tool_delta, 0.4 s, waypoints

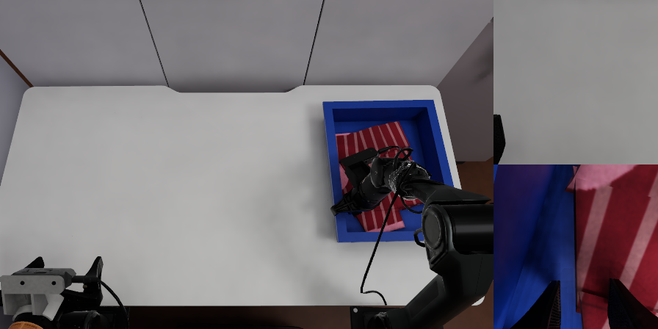R 265 923 265, -6 100 -3, 91 7 40, 25. L -316 702 94, 2 60 80, 100 -2 -1, 100. Camera 951, 0 93 38, 100 0 0

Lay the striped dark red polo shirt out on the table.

R500501506500500500497 L500500500
